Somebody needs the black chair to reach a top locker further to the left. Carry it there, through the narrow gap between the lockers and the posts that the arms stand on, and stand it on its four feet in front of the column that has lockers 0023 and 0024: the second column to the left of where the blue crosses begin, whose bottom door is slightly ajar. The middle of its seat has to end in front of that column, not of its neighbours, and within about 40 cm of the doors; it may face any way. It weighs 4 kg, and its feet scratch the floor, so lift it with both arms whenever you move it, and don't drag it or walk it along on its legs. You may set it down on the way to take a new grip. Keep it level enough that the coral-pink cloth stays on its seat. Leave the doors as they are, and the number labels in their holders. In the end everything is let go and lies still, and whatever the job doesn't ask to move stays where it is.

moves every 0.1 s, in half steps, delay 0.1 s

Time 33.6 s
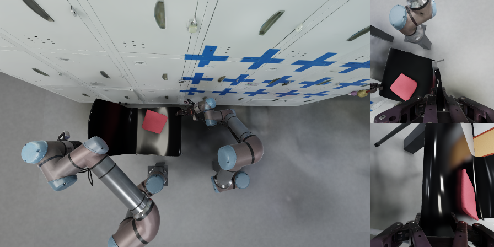C583 R511825296427566480433426501058 L394728239519598500404518479013

R442496501 L452498502
R442496503 L452498502
R442496503 L452498502
R442496503 L452498502
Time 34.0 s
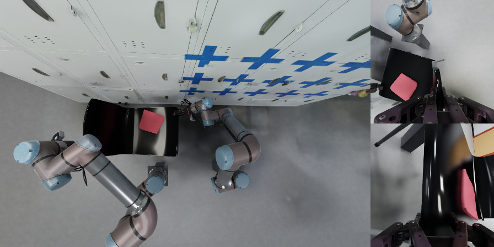C583 R505825296427566480433426501058 L388728239519598500404518479013

R444496500 L452498500
R444496500 L452498500
R444496500 L452498500
R442496501 L452498500
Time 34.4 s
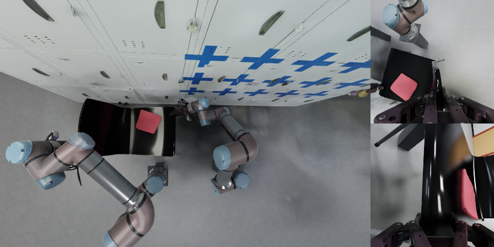C583 R499825296427566480433426501058 L382729239519598500404519479013

R454496502 L464498501
R454496502 L464498501
R454496502 L462498501
R450494502 L458498501
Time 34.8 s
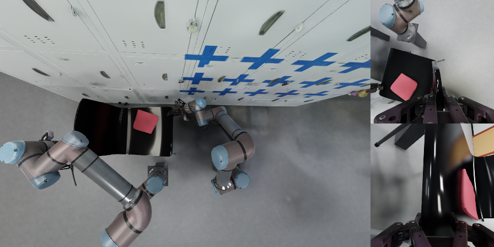C583 R494825296427566480433426501058 L377729239519598500404519479013

R448494502 L456498501
R446494502 L454498502
R444496500 L452498502
R444496500 L452498502
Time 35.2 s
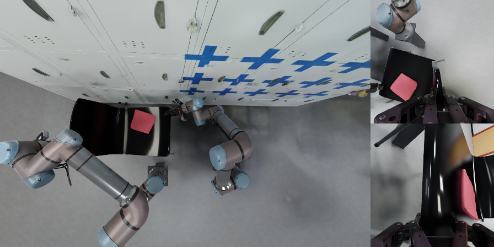C583 R488825296427566480433426501058 L371729239519598500404519479013

R444496500 L452498502
R444496500 L452498502
R442496501 L452498502
R442496503 L452498500
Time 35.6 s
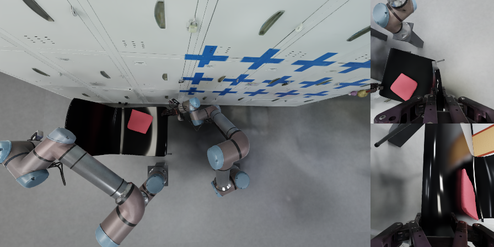C583 R483825296427566480433426501058 L366729239519598500404519479013

R442494503 L452498500
R442494503 L452498500
R444494500 L452498502
R444496500 L452498502
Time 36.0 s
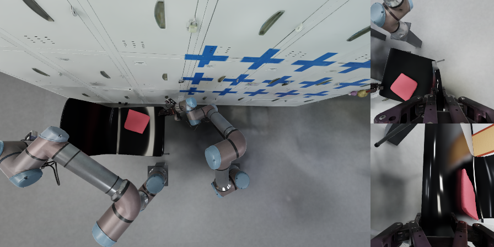C583 R476825297427566480433426501058 L360729239519598500404519479013

R444496500 L452498502
R444496500 L452498502
R444496500 L452500502
R444498500 L452500500
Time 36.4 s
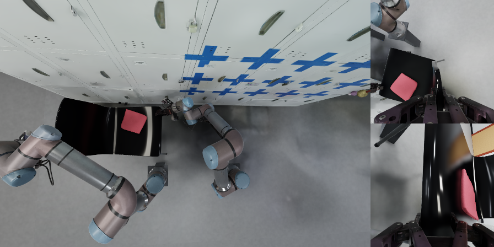C583 R471825297427566480433426501058 L354729239519598500404519479013

R442498501 L450500500
R442498501 L450500500
R442498501 L450500502
R444498500 L452502502
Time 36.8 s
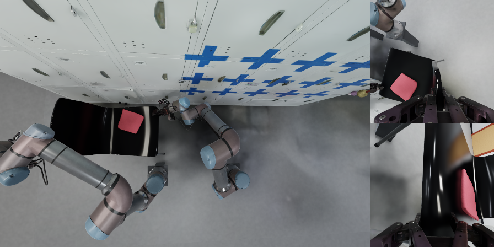C583 R464826297427566480433426501058 L347729239519598500404519479013

R446500500 L454502502
R456498501 L464500501
R458500501 L466502501
R462502501 L470504500
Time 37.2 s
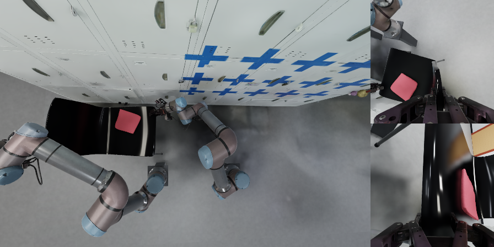C583 R459826297427566480433426501058 L342729239519598500404519479013

R462504501 L470506500
R464504501 L470508500
R464504501 L472508500
R466504501 L474506500
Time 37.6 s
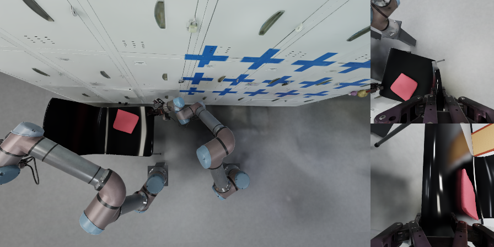C583 R455827297427566480433426501058 L338731239519598500404519479013

R468504501 L476506500
R472502500 L480504502
R474502500 L482504501
R476502500 L484504501
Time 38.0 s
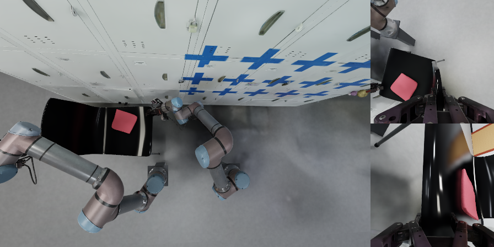C583 R452828297427566480433426501058 L336732239519598500404519479013

R478500500 L486502501
R478500500 L486502501
R480500500 L488502501
R482498499 L490502501
